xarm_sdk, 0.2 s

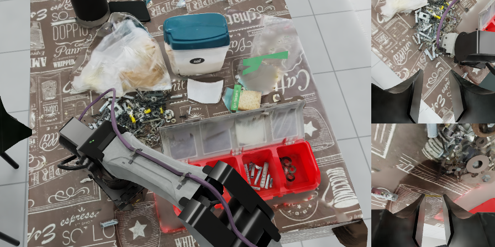R 244 131 17, 4 3 -100, 69 -72 0, 25. L 312 309 237, 58 -57 -58, -56 -80 22, 38. Camera -1 -1 868, 45 3 -89, 1 -100 -2
right.set_servo_cartesian([244.3, 130.7, 16.5, 179.8, -2.8, 43.6])
right.set_gripper_position(242)
left.set_servo_cartesian([312.4, 309.2, 237.0, 158.9, -51.5, -18.3])
left.set_gripper_position(370)

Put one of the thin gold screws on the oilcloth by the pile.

right.set_servo_cartesian([242.8, 136.5, 18.7, 180.2, -3.8, 44.5])
right.set_gripper_position(193)
left.set_servo_cartesian([312.4, 309.2, 236.8, 158.7, -51.5, -18.2])
left.set_gripper_position(374)
